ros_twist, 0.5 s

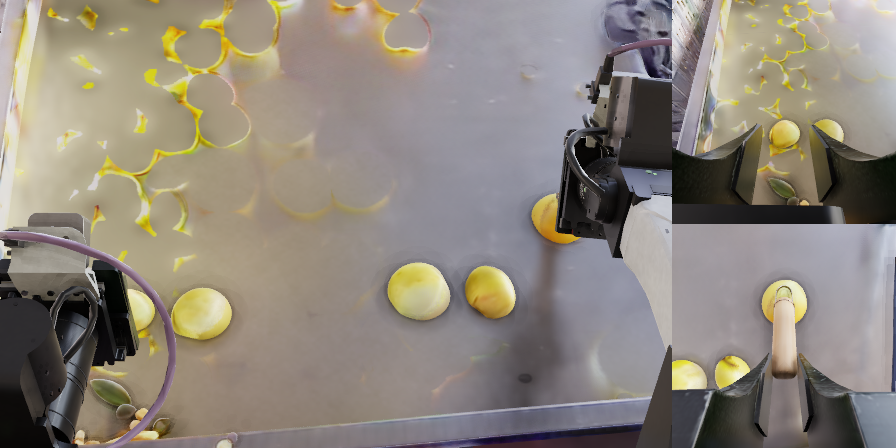R 539 -274 98, 67 -8 -73, -12 -99 0, 23. L 422 207 149, 98 -1 -22, -1 -100 0, 47. Camera -1 1 852, 57 -2 -82, -1 -100 2

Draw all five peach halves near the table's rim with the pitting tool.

right_twist: {linear: {x: -0.117, y: 0.014, z: -0.001}, angular: {x: 0.01, y: 0.12, z: 0.00}}
right_gripper: {position: 0.000}
left_twist: {linear: {x: 0.000, y: 0.000, z: 0.000}, angular: {x: 0.00, y: 0.00, z: 0.00}}
left_gripper: {position: 0.048}
